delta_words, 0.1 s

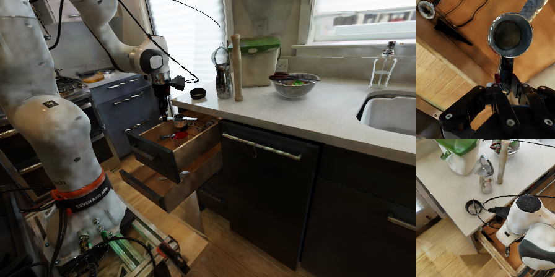R -250 378 876, -12 99 1, 8 2 -100, 18. Camera 365, -6 51 86, 99 13 0

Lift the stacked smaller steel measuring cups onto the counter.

R right 15 up 70 away 3 tipnear 1 cw 3 tipright 4 close 17
